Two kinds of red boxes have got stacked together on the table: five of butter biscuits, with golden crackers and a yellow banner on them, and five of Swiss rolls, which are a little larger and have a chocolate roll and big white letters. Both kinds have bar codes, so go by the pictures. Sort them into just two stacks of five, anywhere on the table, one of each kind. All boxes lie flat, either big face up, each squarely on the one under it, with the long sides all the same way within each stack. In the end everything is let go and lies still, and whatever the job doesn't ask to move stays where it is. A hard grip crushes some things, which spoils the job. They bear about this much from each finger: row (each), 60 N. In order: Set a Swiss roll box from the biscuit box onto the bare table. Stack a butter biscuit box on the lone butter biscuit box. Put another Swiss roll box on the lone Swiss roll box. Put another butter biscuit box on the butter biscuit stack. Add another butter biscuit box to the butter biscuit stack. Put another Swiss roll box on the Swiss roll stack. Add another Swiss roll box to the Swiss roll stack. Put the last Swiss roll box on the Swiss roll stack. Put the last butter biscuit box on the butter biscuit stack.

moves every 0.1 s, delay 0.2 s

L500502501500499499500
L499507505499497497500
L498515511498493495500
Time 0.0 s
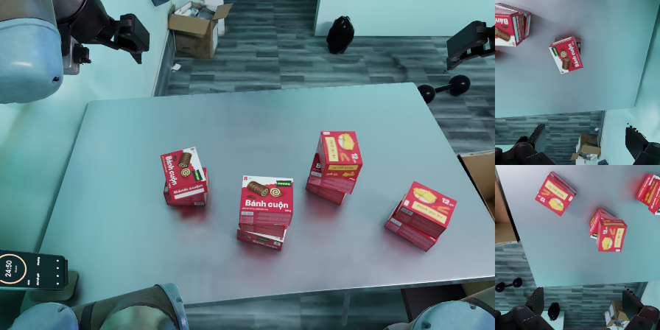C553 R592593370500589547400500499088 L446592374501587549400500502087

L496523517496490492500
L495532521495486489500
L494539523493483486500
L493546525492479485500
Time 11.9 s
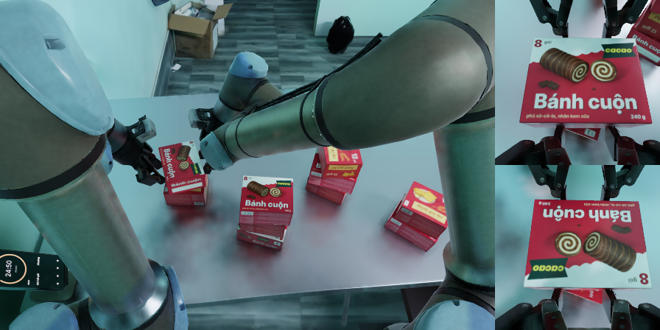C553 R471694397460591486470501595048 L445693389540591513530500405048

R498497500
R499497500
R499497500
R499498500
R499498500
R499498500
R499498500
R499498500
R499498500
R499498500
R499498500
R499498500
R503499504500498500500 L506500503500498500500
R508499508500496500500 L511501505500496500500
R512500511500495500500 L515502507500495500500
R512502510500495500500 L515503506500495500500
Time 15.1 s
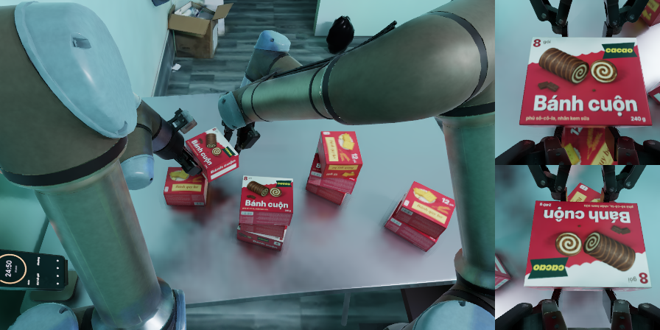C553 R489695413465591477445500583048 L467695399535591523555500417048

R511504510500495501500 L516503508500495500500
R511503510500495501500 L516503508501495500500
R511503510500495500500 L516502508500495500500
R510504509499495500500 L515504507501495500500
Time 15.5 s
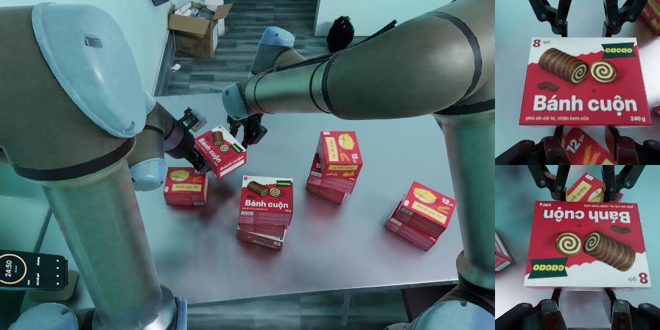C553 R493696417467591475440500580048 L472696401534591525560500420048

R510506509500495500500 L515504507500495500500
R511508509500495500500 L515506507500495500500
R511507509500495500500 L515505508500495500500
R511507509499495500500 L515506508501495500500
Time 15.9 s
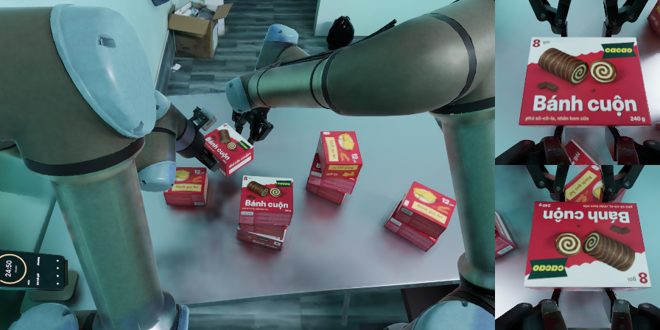C553 R497698421468591473435500576048 L477698403532591527565500424048

R510507509499495500500 L515505508501495500500
R510507509499495500500 L515506508500495500500
R510507508500495500500 L515505508500496500500
R511507508500495500500 L515505508500496500500
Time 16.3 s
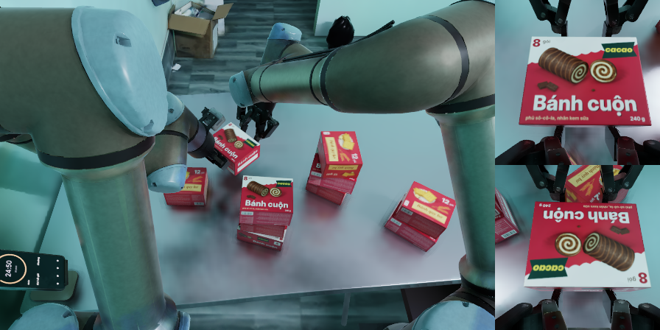C553 R501700424470591471430500572048 L482700406530591530570500429048

R510507508500495500500 L515505507501496500500
R510508508499495500500 L515505508501495500500
R510508508499495500500 L515505508501495500500
R510507508499495500500 L515505508500495500500
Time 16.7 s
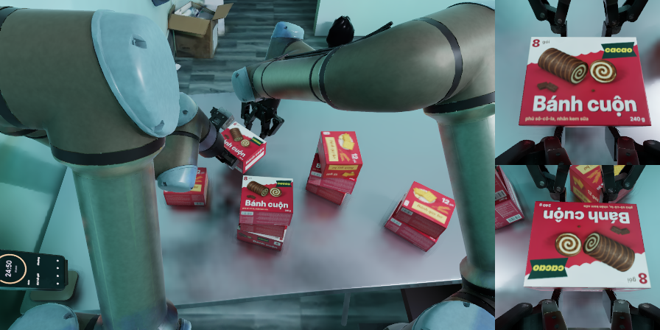C553 R505702428472591469426500567048 L487702408528591531574500433048

R511507508499495500500 L515505508501495500500
R511507508499495500500 L515505508501495500500
R510507508500495500500 L515505508501496500500
R510508508500496500500 L514505508500496500500
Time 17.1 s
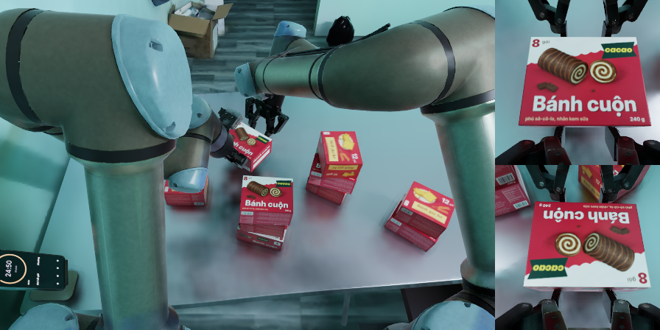C553 R509704431474591467422500562048 L492704410526591533578500438048

R510508507500496500500 L514505508500496500500
R510508508499495500500 L515505509501495500500
R510508508499495500500 L515506509501495500500
R510508508499495500500 L515506509501495500500
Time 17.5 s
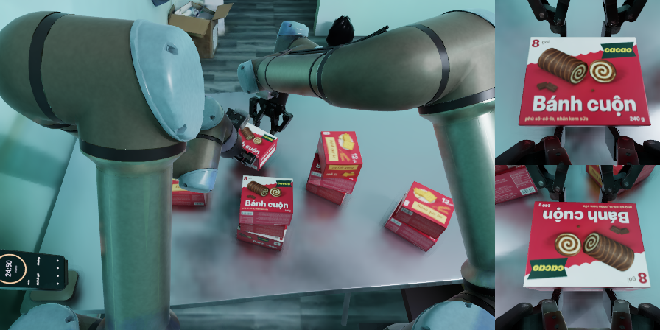C553 R513706434476591466418500558048 L497706412524591534582500442048

R511508507499496500500 L515505508500495500500
R510507507499495500500 L515505508501496500500
R509510506499496500500 L513507507501496500500
R507513505500496500500 L511510507501497499500
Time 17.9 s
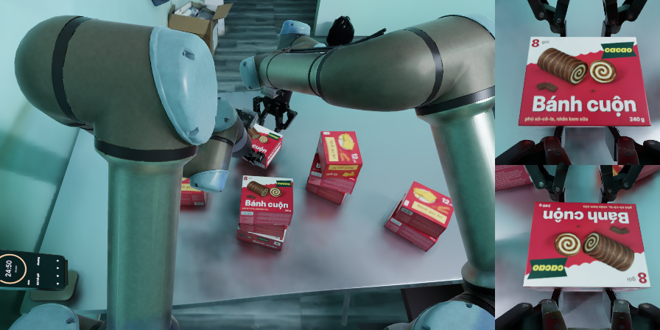C553 R517708438478591464415500553048 L502709415522591535585500447048

R505512502 L507509505
R502509500 L504506503
R501508498 L502505502
R500510498 L501506502
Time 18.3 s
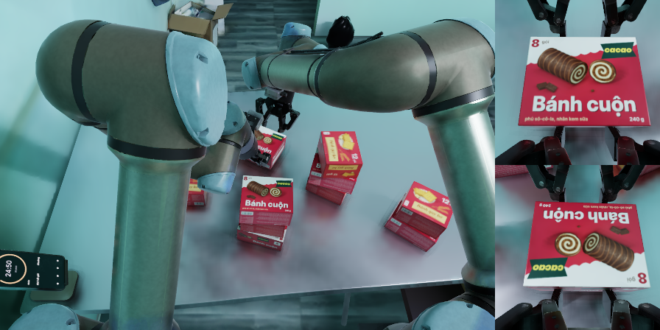C553 R519712440479591464413500549048 L506712416521591536587500450048

R501510498 L501506502
R501508498 L501504502
R501505499 L500502500
R502504500 L499501499
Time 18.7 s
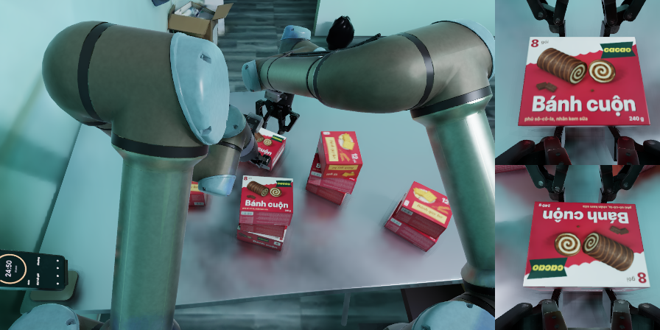C553 R519714440479591464413500549048 L506714416521591536587500450048

R504500505 L497497494
R507497509 L494495491
R507491510 L493489491
R506489506 L495486494
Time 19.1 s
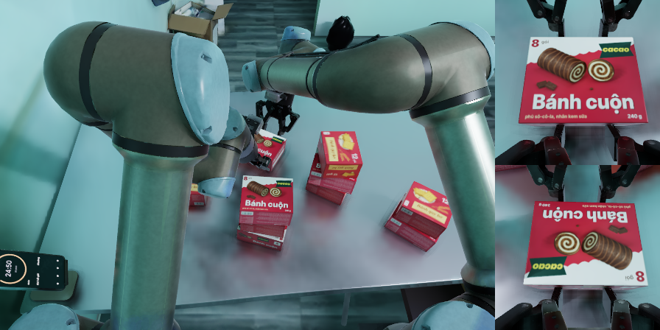C553 R519714441479591464413500549048 L505714415522591537587500450048

R504486504 L497483496
R505484505 L497483496
R504481506 L496483496
R504482505 L496484496
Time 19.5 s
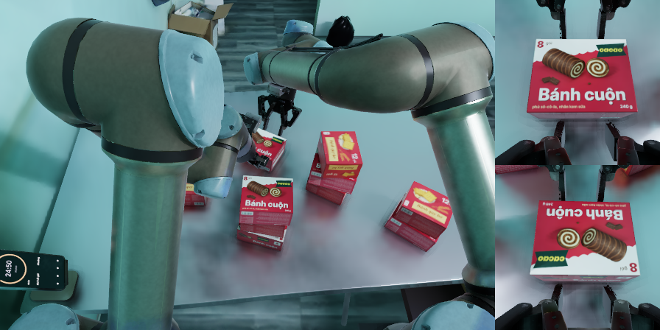C553 R521711443479591463413500549048 L504710413522590537587500450048

R504482505 L496484496
R505483505 L497484496
R505482506 L496484496
R504482505 L496484496
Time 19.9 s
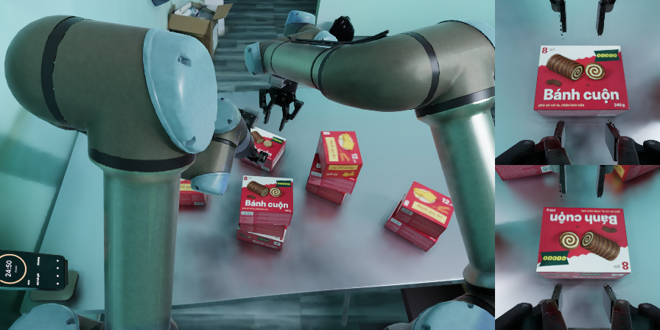C553 R522705445479591463413500549048 L503704411522590537587500450048

R504482505 L496484496
R504482504 L497483496
R504482505 L497484496
R504482505 L497484496
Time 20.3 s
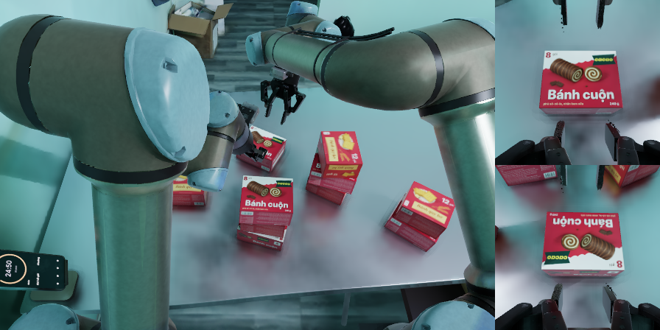C553 R522699446479591463413500549048 L502698410522590537587500450048

R504482505 L496484496
R504482505 L496484496
R504487504 L497489497
R503493502 L498495498
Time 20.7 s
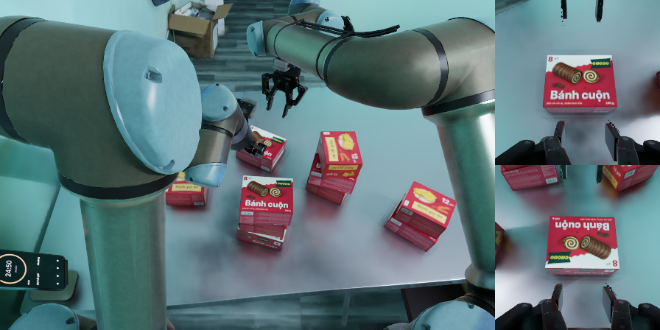C553 R523693447479591463413500549048 L501692409522590537587500450048

R502497501
R502498501
R502498500
R502499500
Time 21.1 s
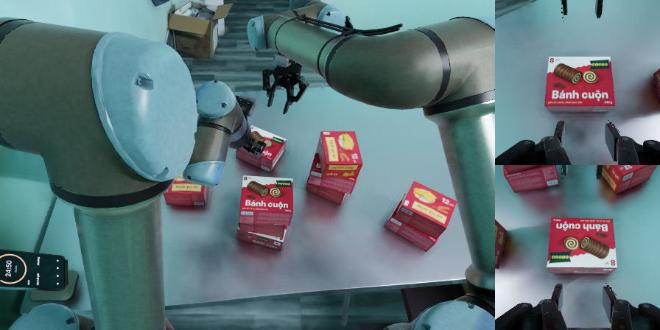C553 R524691448479591463413500549048 L501690408522590537587500450048

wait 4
R508500499
R532498494
R565496485500502500500
R597494473
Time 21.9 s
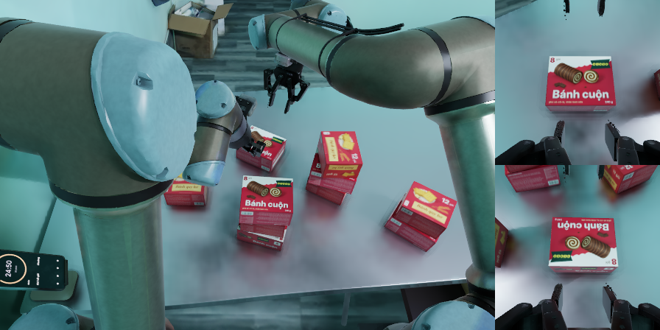C553 R526691448479591463413500549048 L501690408521590537587500450048

R618495457501503500500
R630495440501503499500
R630497422501504499500
R623499408500503500500
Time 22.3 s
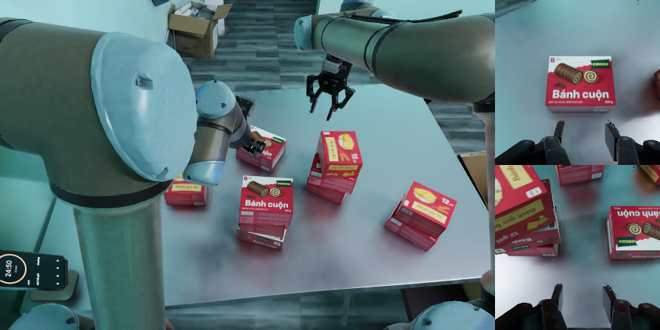C553 R560689437479591464414500552048 L501690408521590537587500450048

R609501398500503501500
R590503397
R568503406500502500500
R547504424
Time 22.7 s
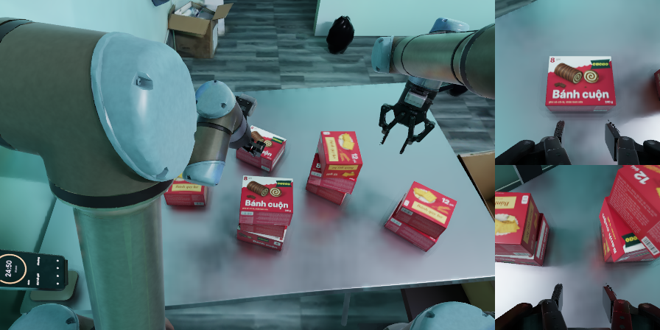C553 R603689403477591465416500555048 L501690408521590537587500450048

R527503451499501500500
R511502478
R503501495
hold
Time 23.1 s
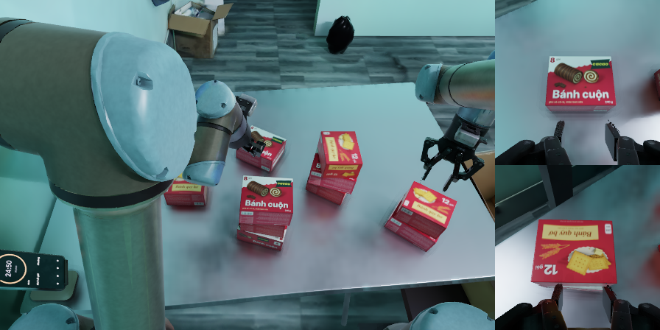C553 R619690378477591465417500556048 L501690408521590537587500450048

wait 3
L512494497
L543478488499501501500
L583454473
L611433454500503501500
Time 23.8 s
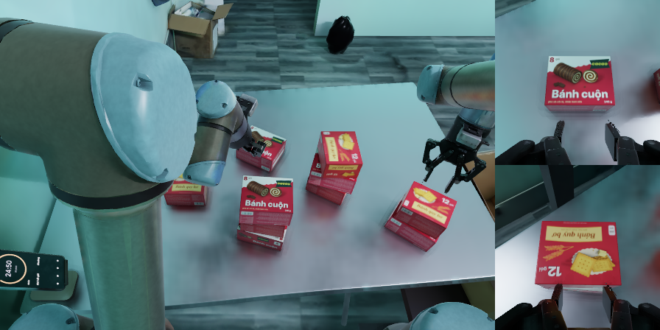C553 R620690378476591465417500556048 L503689407521591536587500450048

L615424436
L599428431501503499500
L566448446
L530474473
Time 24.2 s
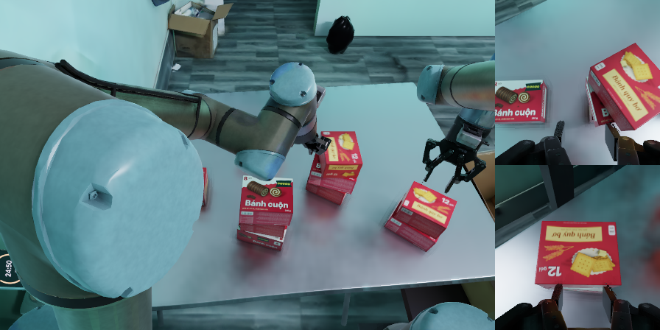C553 R620690378476591465417500556048 L539667390521591536585501448048

L508493493
hold
hold
hold
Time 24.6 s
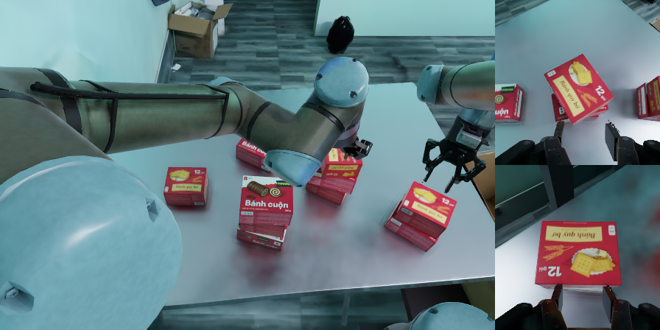C553 R620690378476591465417500556048 L551657380522591536585500447048

L513505497
L543520488500501500500
L582543471500502500500
L609564451499503501500
L614576435500503500500
L573552453
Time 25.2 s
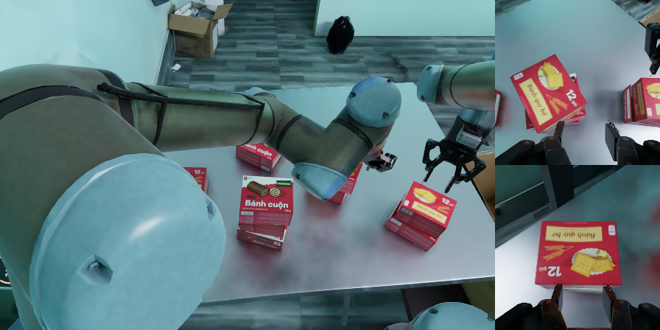C553 R620690378476591465417500556048 L569666374523591536584500446048

L555546456
L536532468
L531528472
L507509492
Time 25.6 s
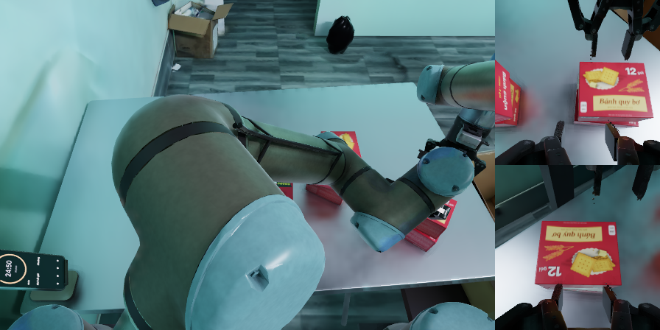C553 R620690378476591465417500556048 L597685356524591535583500444048

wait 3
R504503501 L504504501500501500500
R508506502 L508507502
R508505502 L509507502
R504506502 L505509501
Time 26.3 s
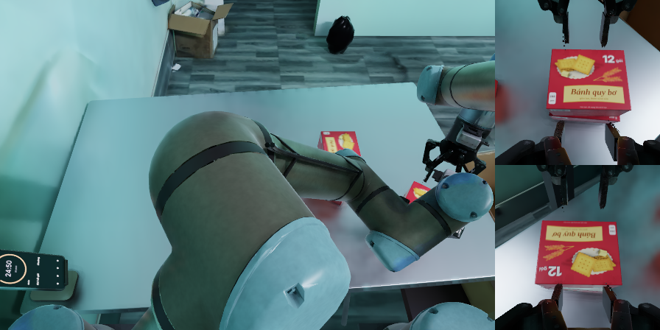C553 R620691378476590464417501556048 L602690352524590535583500444048

R501508501 L502510499
R501511501 L501512500
R501510500 L500512499
R500509500 L500511499
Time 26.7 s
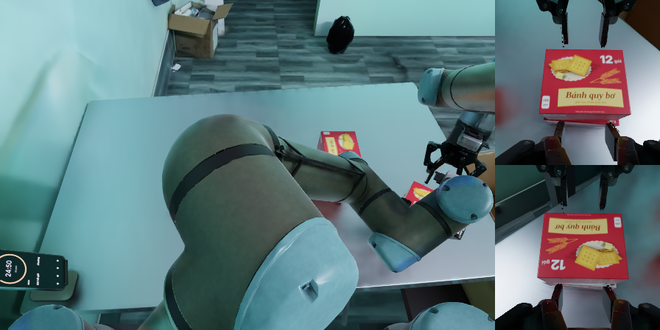C553 R622693378476591465417501556048 L604693352524590535582500443048

R500508500 L500510499
R500508499 L500509500
R500507500 L500509500
R500506499 L500508500
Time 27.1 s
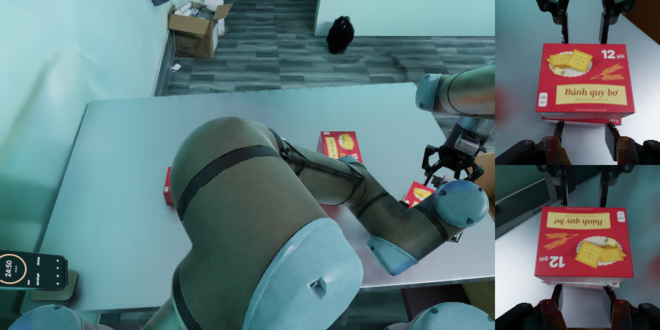C553 R622697378476591465417501556048 L604696352524590535582500443048

R500505500 L500508499
R500505500 L500507499
R500505500 L500506499
R500504500 L500506499
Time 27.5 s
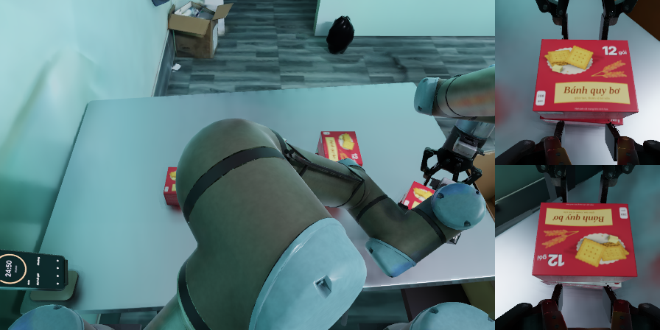C553 R622699378476591465417501556048 L604698352524590535582500443048

R500504500 L500505499
R500502500 L500505499
R499501499 L500503500
R499500498 L501502501
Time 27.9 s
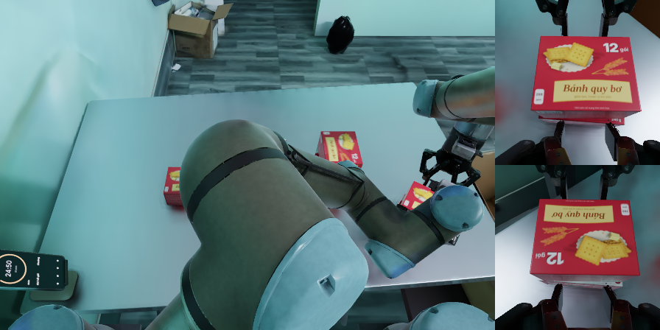C553 R622700378476591465417501556048 L604700352524590535582500443048

R498500498 L501502502
R498499499 L502501502
R498498499 L502502503
R499498499 L502501502
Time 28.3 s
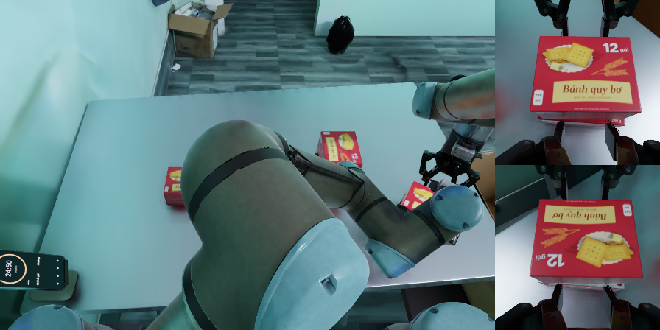C553 R622701377476590464417501556048 L604700353524590535582500443048

R498498499 L501502502
R498498499 L501501501
R498498499 L501501502
R498498499 L502501502
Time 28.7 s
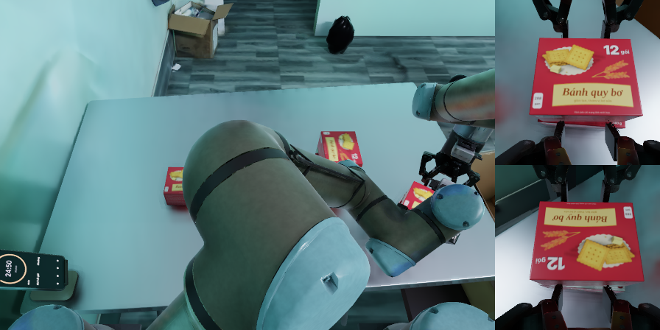C553 R621701377476590464417501556048 L605700353524590535582500443048

R498498499 L502501503
R498498500 L501501502
R498498500
R499499501
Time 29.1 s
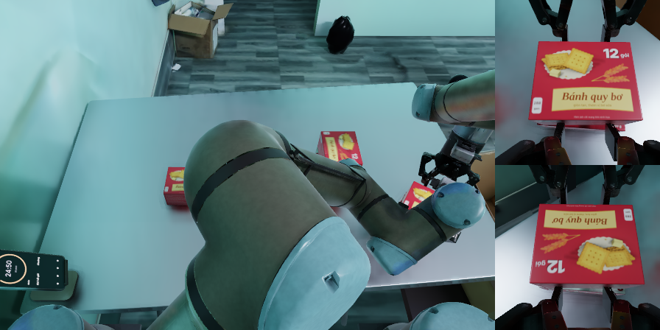C553 R621701376477590464417501556048 L605700354524590535582500443048

hold
hold
hold
hold
R499499500 L500501500
L501501501
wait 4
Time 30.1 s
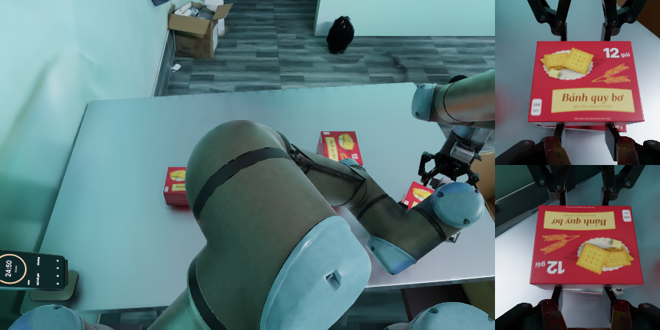C553 R620700376477591465417500556048 L605701354524591535582500443048

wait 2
R500499499 L500498500
R500497499 L500497500
R500492499 L500491500
R500487499 L500485500
R500483500 L501479501
R500482501 L501479501
R500483501 L501479501
